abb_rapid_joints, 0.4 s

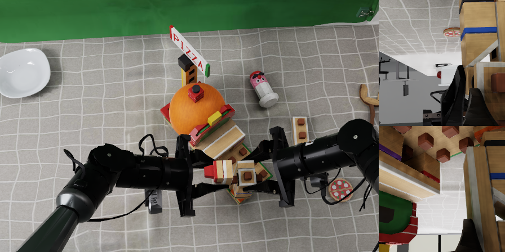R joints 9 99 -65 53 62 73, 317 -89 124, 2 71 -71, -100 2 0, 47. L joints -24 105 -67 -77 55 -62, 311 -29 145, 1 -88 -48, 100 -2 5, 31. Camera 94 41 929, 38 -3 -92, -7 -100 0
T_ROB_R: MoveAbsJ [8.6,99.1,-64.5,53.1,61.7,72.6], vmax, fine, tool0;
T_ROB_R: g_MoveTo 46.8;
T_ROB_L: MoveAbsJ [-24.0,104.8,-66.8,-76.6,54.8,-62.3], vmax, fine, tool0;
T_ROB_L: g_MoveTo 31.0;

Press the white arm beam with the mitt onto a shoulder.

T_ROB_R: g_MoveTo 33.9;
T_ROB_L: MoveAbsJ [-25.0,104.4,-65.8,-78.1,53.1,-59.0], vmax, fine, tool0;
T_ROB_L: g_MoveTo 17.5;
